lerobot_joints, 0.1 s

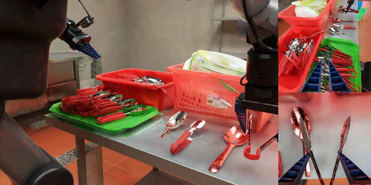R joints -57 -83 76 -65 -108 47 -107, 413 -505 80, 23 4 -97, 16 -99 0, 76. L joints 0 49 9 -136 -99 -67 -58, 332 143 235, 44 -68 -58, -87 -48 -8, 15. Camera -234 -723 352, 66 71 -26, 73 -68 0
{"right_j1.pos": -56.7, "right_j2.pos": -82.9, "right_j3.pos": 75.9, "right_j4.pos": -65.1, "right_j5.pos": -108.2, "right_j6.pos": 47.5, "right_j7.pos": -107.0, "right_grip.pos": 75, "left_j1.pos": 0.4, "left_j2.pos": 48.9, "left_j3.pos": 8.7, "left_j4.pos": -136.4, "left_j5.pos": -99.0, "left_j6.pos": -67.1, "left_j7.pos": -58.2, "left_grip.pos": 15}

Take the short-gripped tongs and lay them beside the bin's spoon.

{"right_j1.pos": -56.0, "right_j2.pos": -80.0, "right_j3.pos": 75.1, "right_j4.pos": -59.1, "right_j5.pos": -109.9, "right_j6.pos": 48.6, "right_j7.pos": -112.1, "right_grip.pos": 52, "left_j1.pos": 0.4, "left_j2.pos": 48.9, "left_j3.pos": 8.7, "left_j4.pos": -136.4, "left_j5.pos": -99.0, "left_j6.pos": -67.1, "left_j7.pos": -58.2, "left_grip.pos": 16}
